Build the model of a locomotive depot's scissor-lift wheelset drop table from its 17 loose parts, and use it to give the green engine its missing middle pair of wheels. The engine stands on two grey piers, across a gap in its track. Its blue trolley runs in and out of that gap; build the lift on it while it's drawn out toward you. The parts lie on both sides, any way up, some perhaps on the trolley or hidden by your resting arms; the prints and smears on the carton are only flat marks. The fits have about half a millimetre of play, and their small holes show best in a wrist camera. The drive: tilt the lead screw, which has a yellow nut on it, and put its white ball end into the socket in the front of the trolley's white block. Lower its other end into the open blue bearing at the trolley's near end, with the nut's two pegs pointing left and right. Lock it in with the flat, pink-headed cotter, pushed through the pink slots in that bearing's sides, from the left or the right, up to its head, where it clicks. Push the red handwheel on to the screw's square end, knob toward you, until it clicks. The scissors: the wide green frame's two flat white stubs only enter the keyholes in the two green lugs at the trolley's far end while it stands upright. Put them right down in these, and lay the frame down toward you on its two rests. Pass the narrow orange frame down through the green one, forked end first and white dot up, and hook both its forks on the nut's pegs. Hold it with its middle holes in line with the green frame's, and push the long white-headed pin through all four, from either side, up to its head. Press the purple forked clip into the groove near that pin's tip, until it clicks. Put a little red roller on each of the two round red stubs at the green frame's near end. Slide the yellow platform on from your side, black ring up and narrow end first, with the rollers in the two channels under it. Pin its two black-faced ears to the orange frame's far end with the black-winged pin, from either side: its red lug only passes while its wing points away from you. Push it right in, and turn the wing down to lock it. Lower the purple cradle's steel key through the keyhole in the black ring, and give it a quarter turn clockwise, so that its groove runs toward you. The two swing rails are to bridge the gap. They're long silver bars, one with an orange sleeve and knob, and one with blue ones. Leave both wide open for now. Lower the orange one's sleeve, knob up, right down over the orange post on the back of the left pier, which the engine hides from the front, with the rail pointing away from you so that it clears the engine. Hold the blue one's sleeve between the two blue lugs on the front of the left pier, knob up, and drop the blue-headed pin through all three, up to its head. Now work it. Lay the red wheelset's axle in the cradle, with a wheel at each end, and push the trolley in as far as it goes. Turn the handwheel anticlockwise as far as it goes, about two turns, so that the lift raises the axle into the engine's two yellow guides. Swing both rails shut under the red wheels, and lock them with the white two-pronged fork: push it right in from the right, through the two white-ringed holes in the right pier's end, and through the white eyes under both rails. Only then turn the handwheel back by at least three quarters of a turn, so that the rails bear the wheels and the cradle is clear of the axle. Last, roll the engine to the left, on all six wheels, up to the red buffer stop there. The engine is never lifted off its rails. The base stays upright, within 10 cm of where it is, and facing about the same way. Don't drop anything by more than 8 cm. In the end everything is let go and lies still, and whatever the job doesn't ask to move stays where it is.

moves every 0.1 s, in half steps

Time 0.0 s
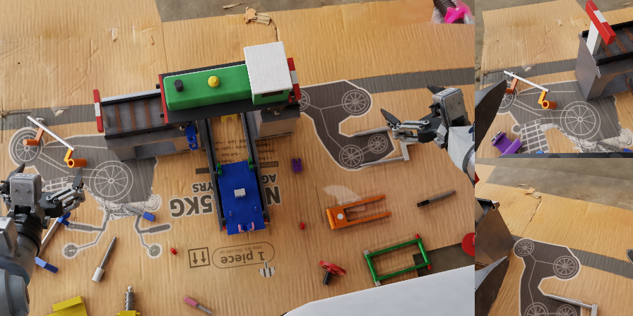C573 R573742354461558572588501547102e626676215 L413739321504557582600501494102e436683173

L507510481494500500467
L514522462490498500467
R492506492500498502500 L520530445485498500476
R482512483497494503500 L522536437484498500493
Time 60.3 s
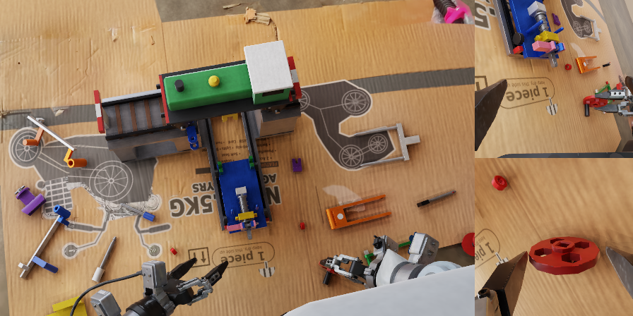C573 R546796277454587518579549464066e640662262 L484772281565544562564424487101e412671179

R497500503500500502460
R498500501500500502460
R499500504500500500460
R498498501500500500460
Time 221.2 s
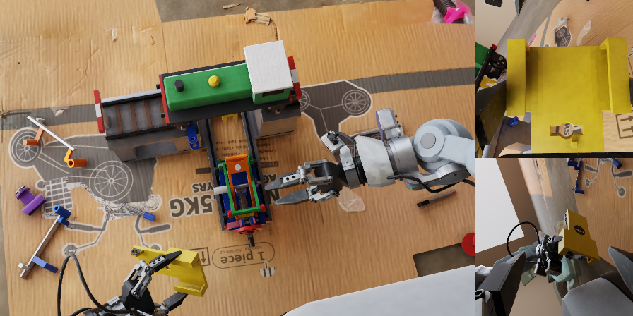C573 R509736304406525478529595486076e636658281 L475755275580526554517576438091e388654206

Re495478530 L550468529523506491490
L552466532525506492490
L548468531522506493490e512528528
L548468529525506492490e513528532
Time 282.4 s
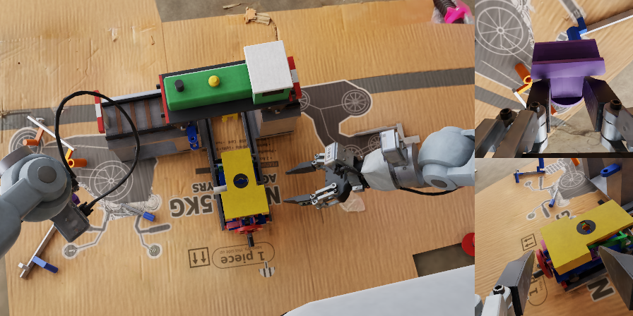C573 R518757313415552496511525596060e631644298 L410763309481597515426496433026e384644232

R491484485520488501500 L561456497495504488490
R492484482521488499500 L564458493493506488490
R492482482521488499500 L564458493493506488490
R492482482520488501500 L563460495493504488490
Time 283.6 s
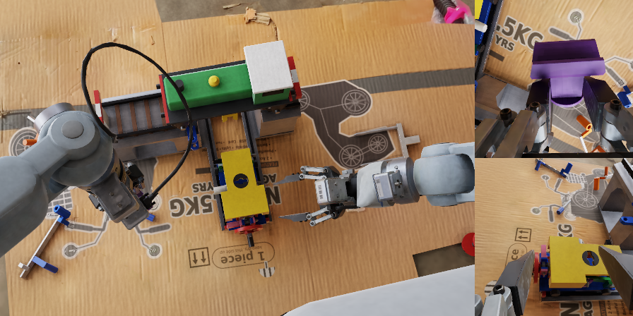C573 R513750304416555498483479596060e634639297 L450745303508600495420504440026e386643243

R492484482519488499500 L571494489491506487490
R492482483521486499500 L574498492489504485490e516502543
R492484482520486501500 L570502491489504487490e515500545
R494484484520488501500 L564508491490506489490
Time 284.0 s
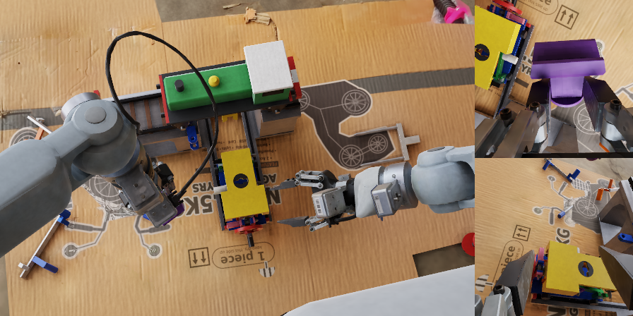C573 R511747302417556498474464590060e634638296 L465744301517598488418507443026e389645251

R494486482521488499500 L569514486489504487490
R492484482521488499500 L569516486489504487490
R490484481520488501500 L568520484489504487490e525512539
R492484482520488501500 L568522484489504487490e525510541
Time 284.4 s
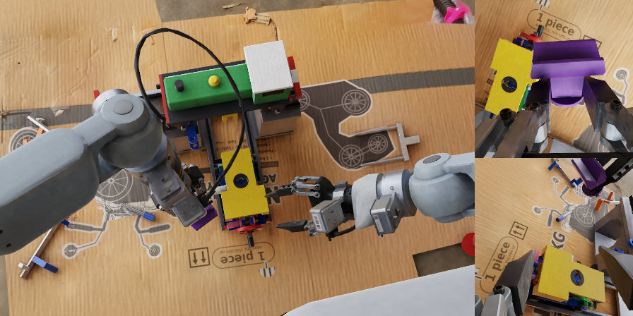C573 R510744299417556500466451580060e635637296 L480747299527594480417512445026e394649258

R494486482516488500500 L555520487490504491490
R497488489511492499500 L535514492493502494490
R497490489513492499500 L529514493495502495490
R495490486516490500500 L529516491495502495490
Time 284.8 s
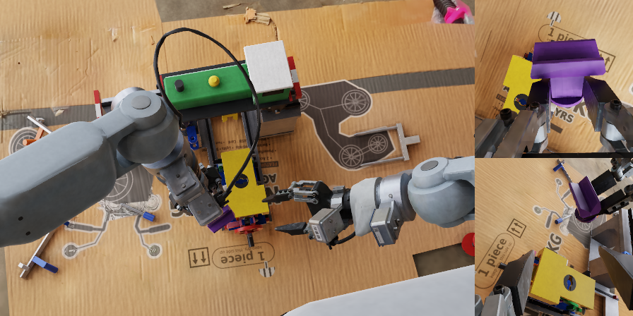C573 R509743297418557500460443572060e635636296 L488749298531592476417513446026e398651263

R495488486514492501500 L532514489495502495490
R497490489510494500500 L523512491495502497490e513502516
R498492491508494500500 L518510492e509498515
R496490491510494500500 L514508495499500498490
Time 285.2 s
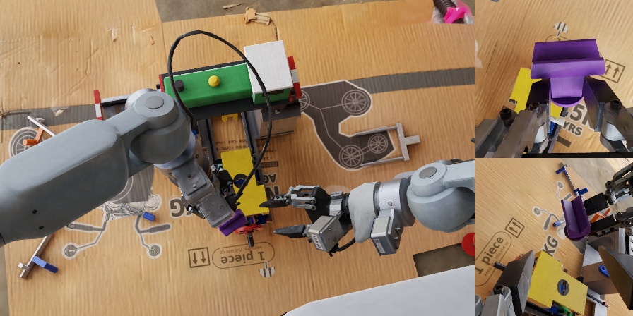C573 R508741295418557501457437565060e636635296 L492751297533591473417514447026e400652266

R497490489513492499500 L514506495497500497490
R495490486513492499500 L512508495
R495490486512492501500 L514508493497502497490
R497490487510492500500 L512508493
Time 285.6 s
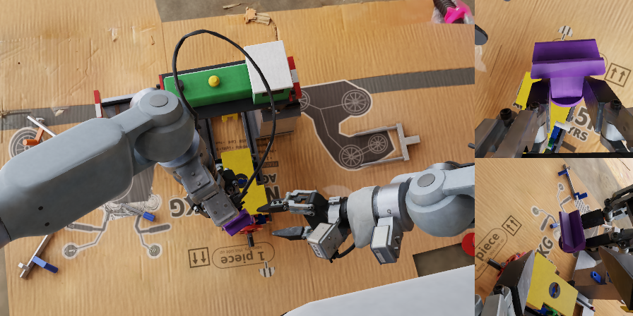C573 R507740293418557501453432556060e636635296 L495752297534590472417515447026e402653267

R500494494506496500500 L508506494
R500496498 L503504495
L499504496
R501498496 L501504496
R501498496 L501504494
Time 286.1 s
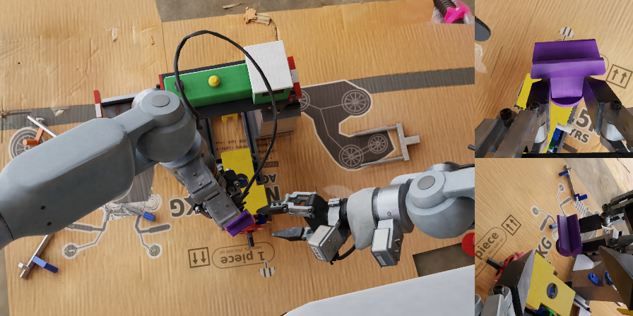C573 R507739293418558501452431554060e636635296 L495752296534589471417515447026e402653267

L501502496
hold
hold
hold
R483510502500500502480
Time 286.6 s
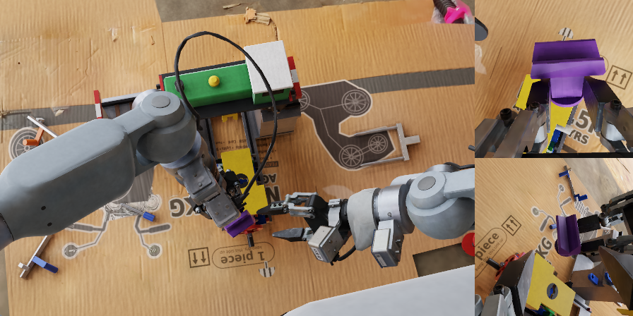C573 R507739292418557501453431554057e635635296 L495752296534589471417515447026e402654267

R466518504500498502481
R472516503500498500486
R476514504
R476518504500498500500
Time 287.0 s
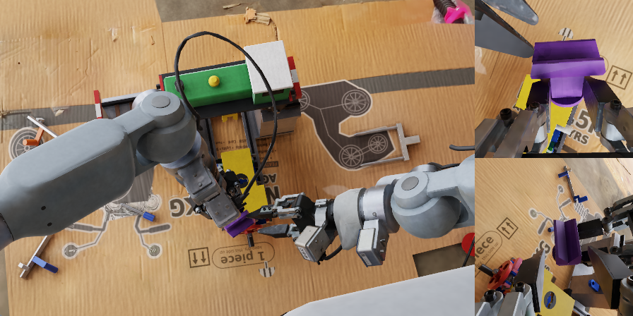C573 R501742293418557501452430554041e631639300 L495752296534589471417515447026e402654267

R473516501
R484510504
R487508501
R487510503
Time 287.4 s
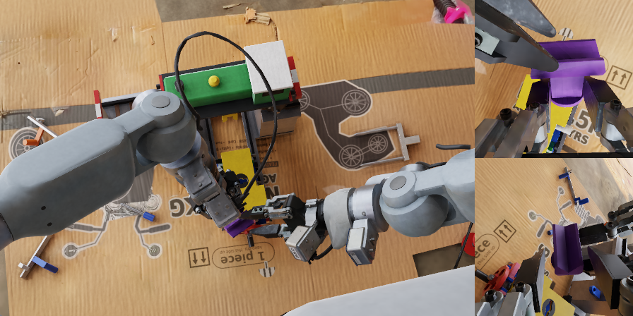C573 R498744293418557500452430553041e628641302 L495752296534589471417515447026e402654267

R485510502
R487510503
R487510503
R487510503
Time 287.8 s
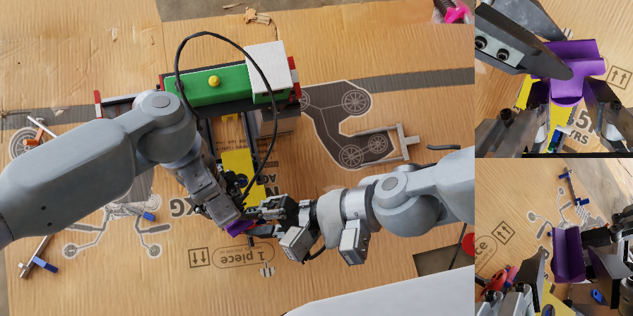C573 R496746293418557500452430553041e626643304 L495752296534589471417515447026e402654267

R489506501
R496504501500500500460
R498502501500500500460
R498502501500500500471
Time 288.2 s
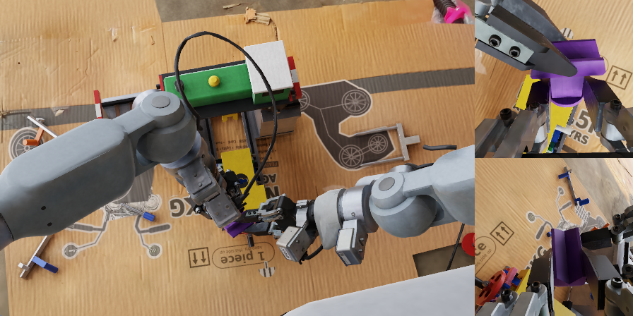C573 R495746293418557500452430553026e625644304 L496752296534589471417515447026e402654267

R498502501498500500475
R498502501498500500474
R500502502500500500474
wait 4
L500500498500500498514
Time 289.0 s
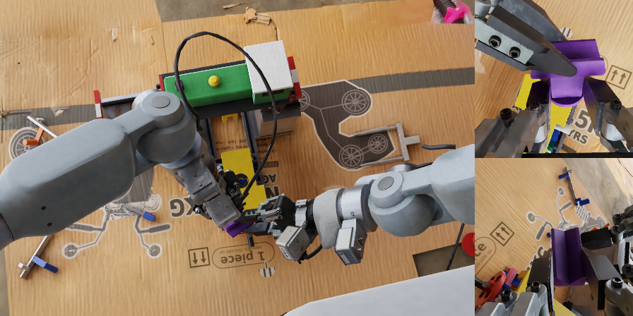C573 R495746293418557500452431553026e624644304 L495753296534589471417515447026e402654267

L500500498500500498514
L500500498500500500512
hold
hold
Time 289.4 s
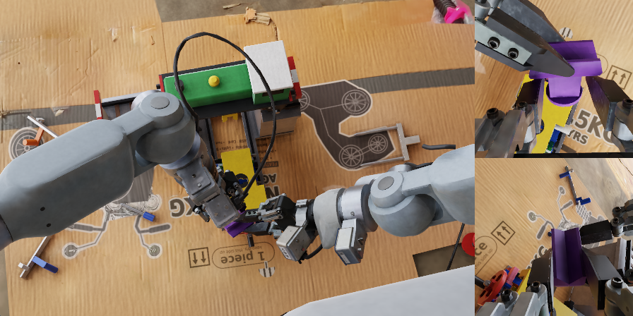C573 R495747293418557500452431554026e624644304 L495753296534589471417515447038e402653267

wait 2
L497490503
L494482507
L489468512
L484462515
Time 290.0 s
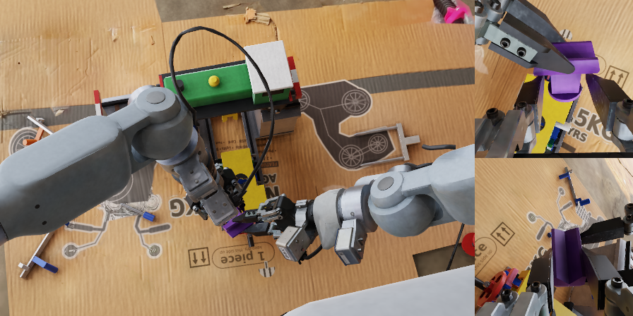C573 R495747293418557499452431554026e624644304 L494749296535589471417515447038e401652267

L482460516
L481460518
L485476517e492472506
L491492512e496480507
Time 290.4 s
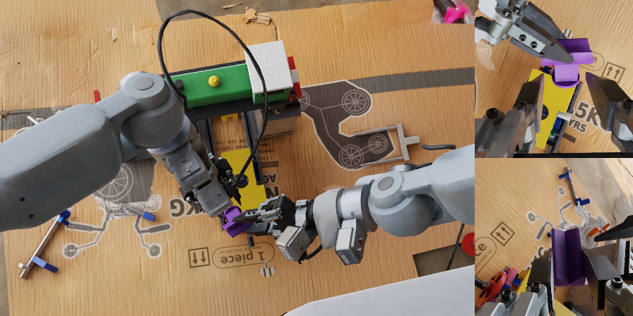C573 R495747293418557500452431554026e624644304 L493742299535589471417516447038e399648267

L491502504
L493502502
L495502505
L495502505
L495502503
L496502501
hold
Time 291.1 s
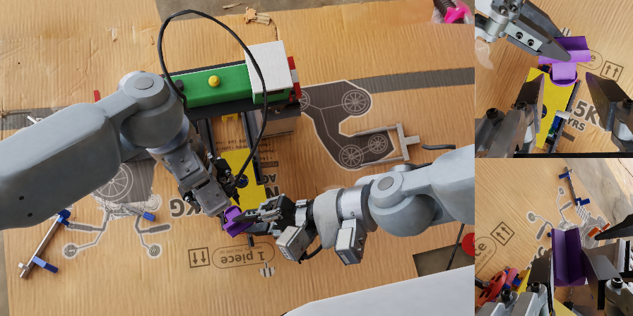C573 R495747293418557500452431553026e624644304 L492742299535589471417515447038e398647267

R500506516486508497490 L488486507501496496540
R502512533472516495490 L480470515504492493540
R499514543470518495490 L479488517510484484540
R499516543471518493490 L488514514514478477534
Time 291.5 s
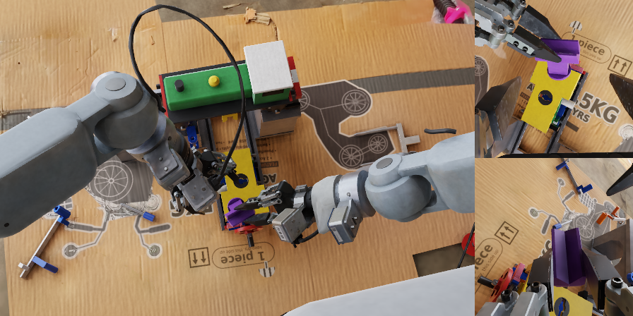C573 R496749299420560498456444570026e624644305 L489740303544587480423525441085e393645260

R500514541468516494490 L484536496510474476523
R499514543468516494490 L487536495511474474512
R500516548471518493490 L486536497511476474500
R499514545471518493490 L486538497510476476500
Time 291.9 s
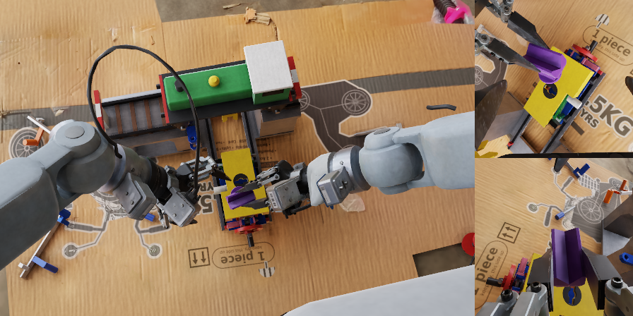C573 R496753307423563493464465586026e621644307 L486747304562578497441544432101e387647245

R499514543470518495490 L484540500510474476500
R499514543470518495490 L482540498511474474500
R501516544469518492490 L480542497512474476500
R501516544469518492490 L480544497510474476500
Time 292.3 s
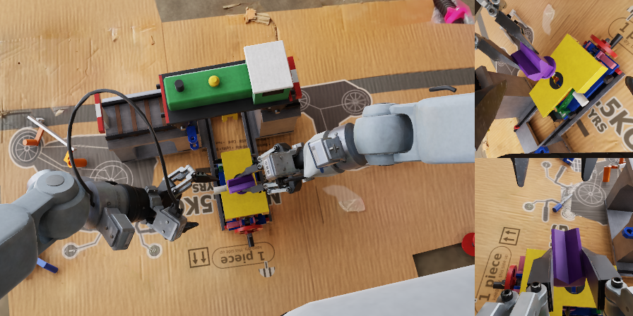C573 R496756315425565488475488596026e618645309 L484754305575564517464561429101e386649235

R500522539477516494490 L483538496508476477500
R501526529484512496490 L482536498506480485500
R502524515486508497490 L486526497505486489500e503512495
R501520511488506497490 L492518500504490491500e504508501
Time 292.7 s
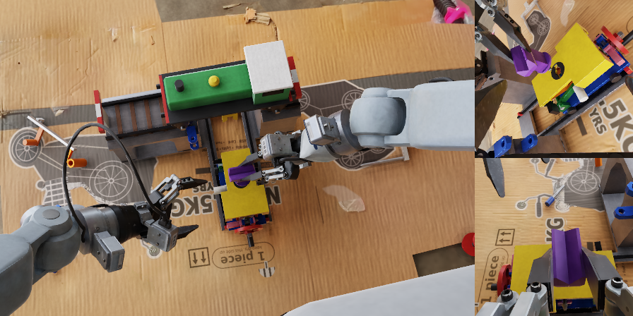C573 R497760321426566486482501598026e615648310 L481759305579554530481568429101e387653231

R498516508494504499490 L493518496504492491500
R498514501 L494516499504492491500
R499514496 L493522494502492492500
R499514498 L495518497502490490500
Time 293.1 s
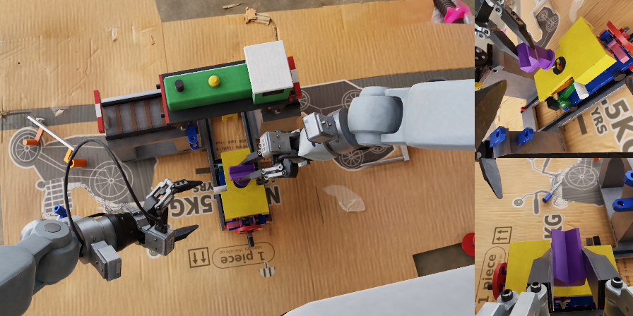C573 R497763322426566486484502599026e613649310 L480761306580547537490571431101e388655230

R499514498 L495518497504490491500
R499510498 L495514495501494494500
R497504495 L499508498
R497502495
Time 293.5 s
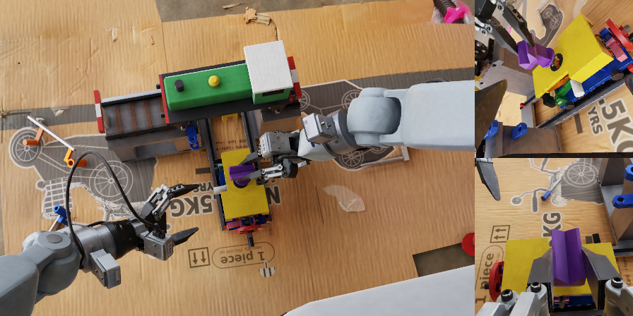C573 R497764322426566486484502599026e613650310 L479764305580544540495572431101e389658230

R497500495
R499500496
R499500496
R499500496
R499500496
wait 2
R497500495501498502490
R494500492505496503490
R497502495
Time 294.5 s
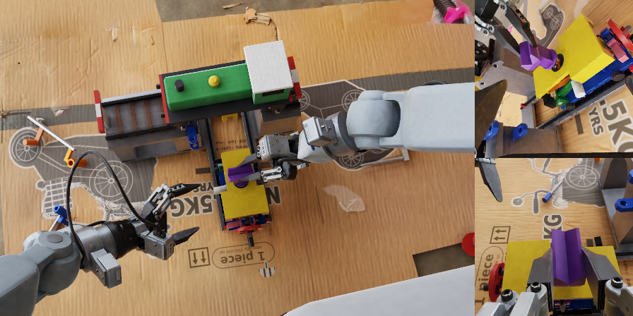C573 R496764321425565487482500598026e613651310 L479763305580544540495572431101e389658230

hold
hold
hold
R499500498500498502490
R498502500
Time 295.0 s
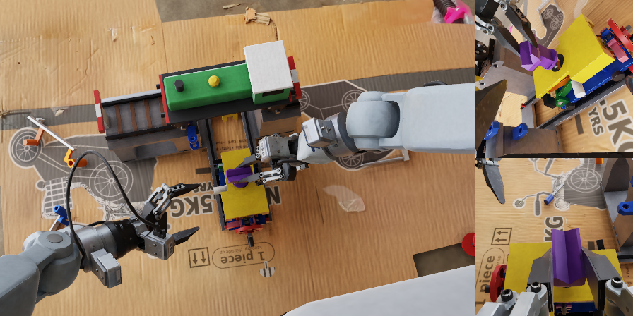C573 R495764320425564486481500598026e612651310 L479763305580544540495572431101e389658230

R501508502
R503510503
R502510500
R500510500
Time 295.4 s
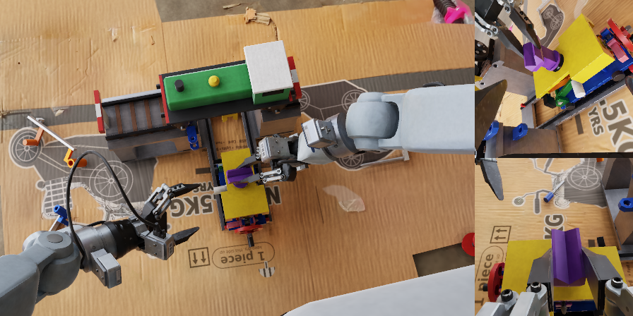C573 R496765321425564486482500598026e612652310 L479763305580544540495572431101e389658230

R500514500
R500516498
R502514499
R502508500
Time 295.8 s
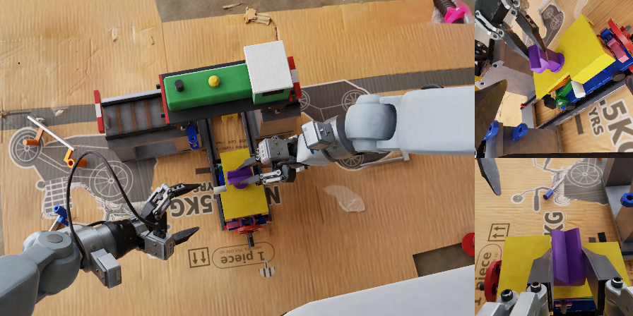C573 R496768321425564486482500598026e611653310 L479763305580544540495572431101e389658230

hold
hold
hold
hold
R500502500500516500490
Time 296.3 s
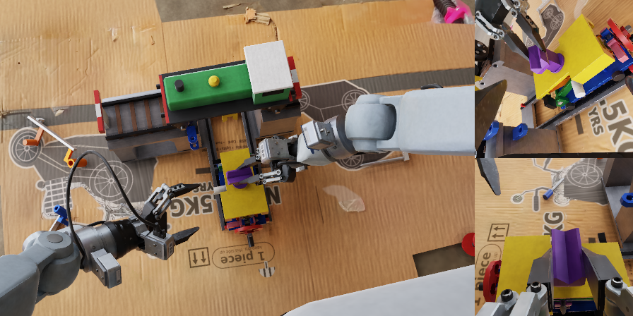C573 R495768321424564487483500599026e611653310 L479763305580544540495572431101e389658230

R500502500500530500490
R501502496500536500490
R500502498500536498490
R501502496499536498490
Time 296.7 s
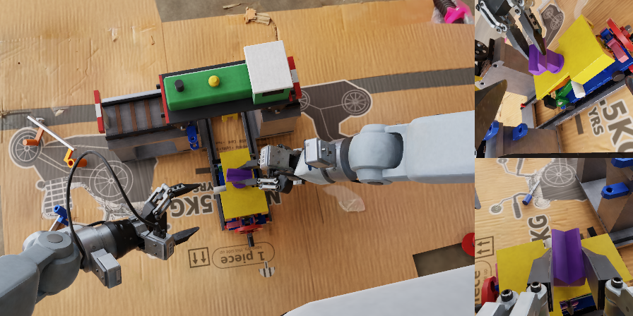C573 R495768321424564507508499600026e616655305 L479763305580544540495572431101e389658230

R503502497499538498490
R503502497500536498490
R501502496500536498490
R501502496498536500490
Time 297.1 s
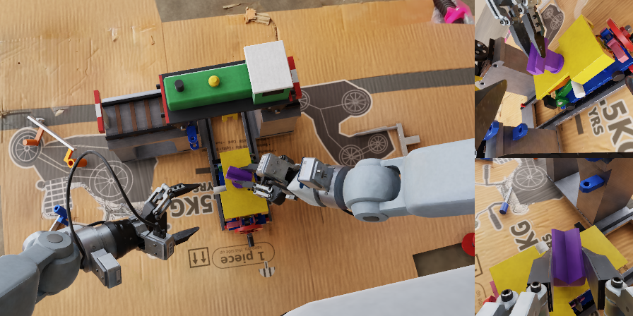C573 R495768322429565527534498594026e618660300 L479763305580544540495572431101e389658230

R503502497498536500490
R503502497499536498490
R501502496499536498490
R501502496500536498490
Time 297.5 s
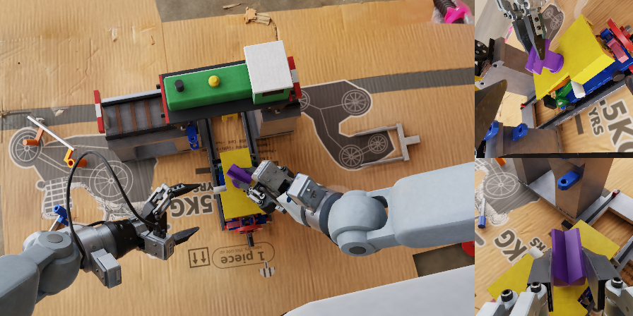C573 R496768322439565545557497582026e616667296 L479763305580544540495572431101e389658230

R501502496500536500490
R501502496498536500490
R501502496498536500490
R500502498500536500490
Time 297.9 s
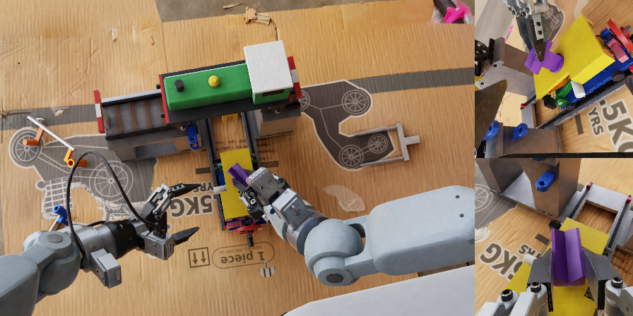C573 R496768322453565560577497564026e610676291 L479763305580544540495572431101e389658230

R500502498500536500490
R499502498498538500490
R499502498498538500490
R500502498500536500490
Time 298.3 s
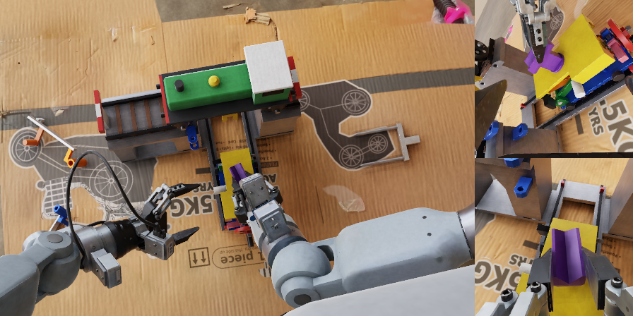C573 R496768322471565570591496542026e601685286 L479763305580544540495572431101e389658230

R500504500500536500490
R500504500500536500490
R500502500498536500490
R500502500498522500490e469526466
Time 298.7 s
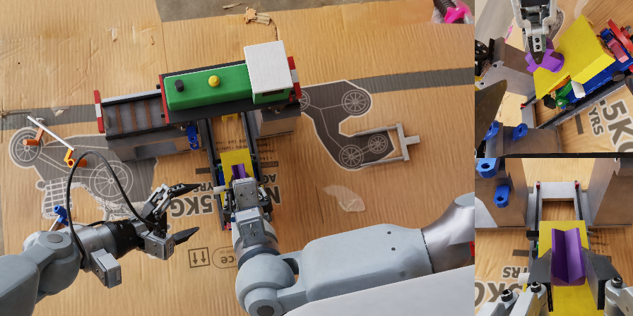C573 R496768322489565575598495519026e591692280 L479763305580544540495572431101e389658230

R498502500500506500490e492514475
R502504499
hold
hold
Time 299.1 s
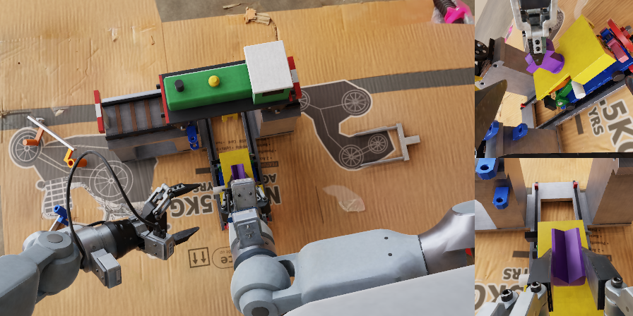C573 R496768322490565575598496517026e590694278 L479763305580544540495572431101e389658230

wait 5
R502502500498500500514
R502500500498502500510
R500500500500500500508
R499496504
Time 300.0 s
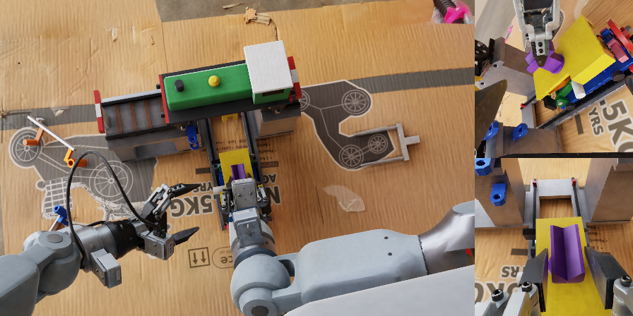C573 R497768322490566575598495517035e590694278 L479763305580544540495572431101e389658230

R499496504
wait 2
R500490490
R501480480
R501468463
